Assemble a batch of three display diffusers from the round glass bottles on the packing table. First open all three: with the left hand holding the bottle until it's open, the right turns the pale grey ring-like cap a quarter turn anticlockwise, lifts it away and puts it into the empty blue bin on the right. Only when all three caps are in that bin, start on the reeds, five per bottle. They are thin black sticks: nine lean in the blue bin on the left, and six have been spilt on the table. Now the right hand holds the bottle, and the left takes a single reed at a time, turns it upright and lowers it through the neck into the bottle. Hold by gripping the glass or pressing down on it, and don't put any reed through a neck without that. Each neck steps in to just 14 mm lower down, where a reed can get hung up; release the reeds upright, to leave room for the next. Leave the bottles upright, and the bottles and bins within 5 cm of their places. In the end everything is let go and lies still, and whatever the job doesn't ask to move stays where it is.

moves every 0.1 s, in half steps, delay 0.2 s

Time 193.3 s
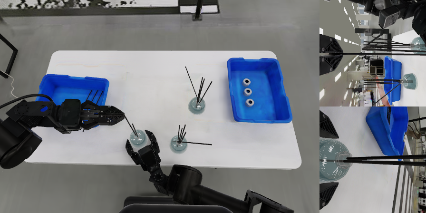C567 R467710306457541580588500547080e572663222 L469639301598519503497500600003e368600227

R500504498 L506526501498500502498
R500504498 L511524507
R500504498 L517522514498500502498
R500504498 L513526509
R500504498 L509526505498502502498
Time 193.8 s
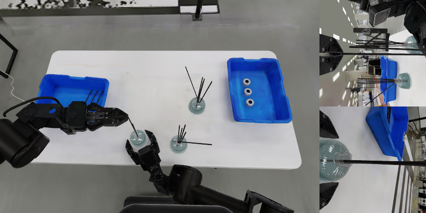C567 R467710306457541580588500547080e572663222 L471646303598521503497501600003e369607227

R500504498 L504530502
R500504498 L502528500
R500504498 L500522500
R500504498 L500514498
R500504498 L500506498
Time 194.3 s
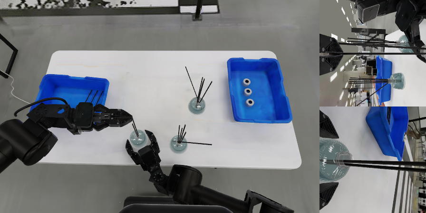C567 R467710306457541580588500547080e572663222 L472653304598522502497502600003e371614229

R500504498
R500504498
R500504498
R500504498
R500504498
R500504498
R500504498
R500504498
R500504498
R500504498
R500504498
R500504498
R500504498 L500498500500500500514
R500504498 L500498500500500500509
R500504498 L490486501502498502507
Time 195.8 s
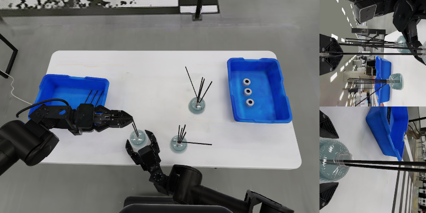C567 R467710306457541580588500547080e572663222 L472654303598522502497502600004e371613228

R500504498 L480474500504498504500
R500504498 L460472498508492517500
R500504498 L446474496511486529500
R500504498 L439488491515484542500
R500504498 L439506489519482550500
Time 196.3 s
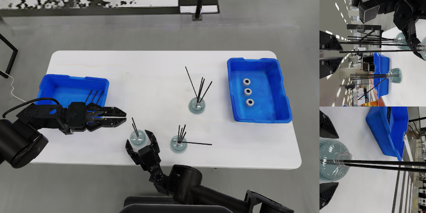C567 R467710306457541580588500547080e572663222 L464648304594532510490496599011e370597226

R500504498 L439524483520484553500
R500504498 L441528483523488551500
R500504498 L439532487525490551500
R500504498 L437534489526492551500
R500504498 L437534489526498551505
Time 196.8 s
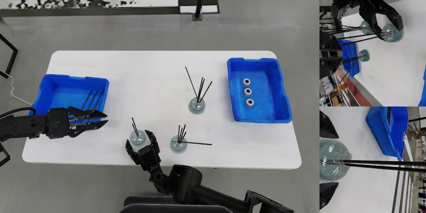C567 R467710306457541580588500547080e572663222 L447653304568565534484468593011e374559222

R500504498 L437538489526502551505
R500504498 L435538491529508549505
R500504498 L433542487527512547500
R500504498 L429544488525518545500
R500504498 L431542488523526545500
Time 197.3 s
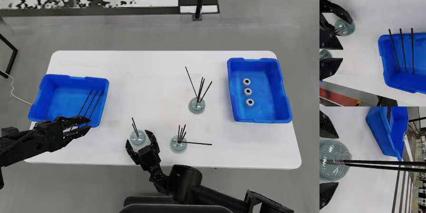C567 R467710306457541580588500547080e572663222 L429662303536577553509441580016e382546221

R500504498 L429540490519532542500
R500504498 L433538490516536538500
R500504498 L430536496514538534500e571468619
R500504498 L434532499511540531500e625468681
R500504498 L444538496504548533500
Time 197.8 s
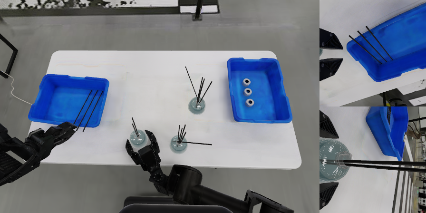C567 R467710306457541580588500547080e572663222 L412669303527575561551436557017e391544236

R500504498 L450540496501552530500
R500504498 L454540501499554528500e626582653
R500504498 L455542505499556528500e609600625
R500504498 L471552511495548524500
R500504498 L484556516496540518500
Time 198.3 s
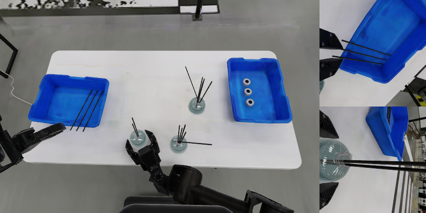C567 R467710306457541580588500547080e572663222 L401676305534579551584451521017e419550272

R500504498 L500540518499524510500e538566540
R500504498 L507528511498512504500e537550528
R500504498 L506516503
R500504498 L500506500
R500504498
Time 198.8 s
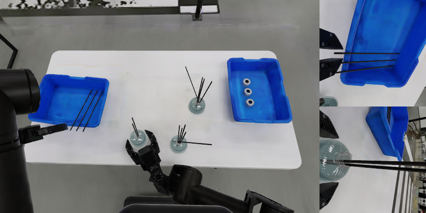C567 R467710306457541580588500547080e572663222 L400685308536583542591458505017e429565283

R500504498
R500504498
R500504498
R500504498
R500504498
R500504498
R500504498
R500504498
R500504498
R500504498
R500504498 L504508502
R500504498 L506514503
R500504498 L513528506
R500504498 L515536508e513534513
R500504498 L518532504e515532512
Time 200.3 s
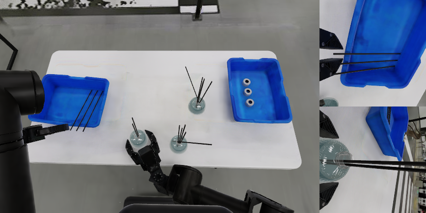C567 R467710306457541580588500547080e572663222 L400688309536583542591459505017e430568284

R500504498 L514524500
R500504498 L506512503500500500483
R500504498 L504504502502500500483
R500504498 L502502500500500500490
R500504498
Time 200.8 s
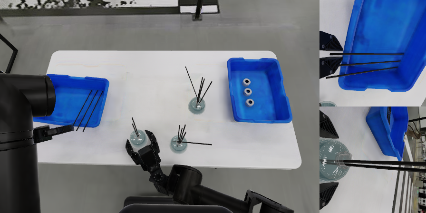C567 R467710306457541580588500547080e572663222 L403692310536583543591458505003e431572286

R500504498 L502484496500498500500
R500504498 L505466494
R500504498 L521428488502490498498
R500504498 L538398484502482496498
R500504498 L568386485501470494498
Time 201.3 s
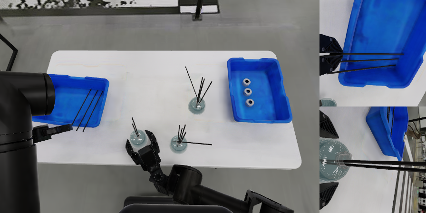C567 R467710306457541580588500547080e572663222 L405686309535583544590458507003e433563281

R500504498 L592386486501460492498
R500504498 L622390491502454486498
R500504498 L632398493498452484498e493362324
R500504498 L638402493490454479498e496396322
R500504498 L639402497489456475498
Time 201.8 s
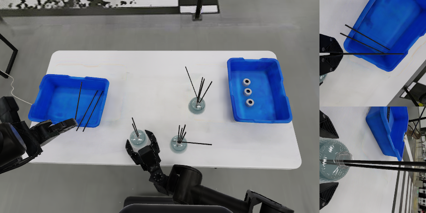C567 R467710306457541580588500547080e572663222 L425660305520583553578454542003e437530255

R500504498 L625404500483458472498
R500504498 L611410494477462471498e475476379
R500504498 L587412500475464469498e442490407
R500504498 L577418494472468465498
R500504498 L551432494468472462498
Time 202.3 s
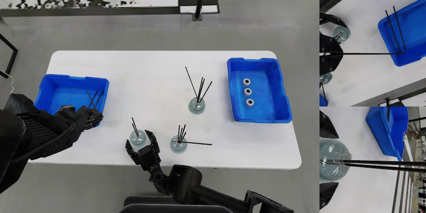C567 R467710306457541580588500547080e572663222 L452639302520588542540453579003e433517223

R500504498 L533442492466474462498e415516485
R500504498 L515462490464476460498e389528504
R500504498 L511474487465482456498
R500504498 L503500488461484455498
R500504498 L503518490461486455498
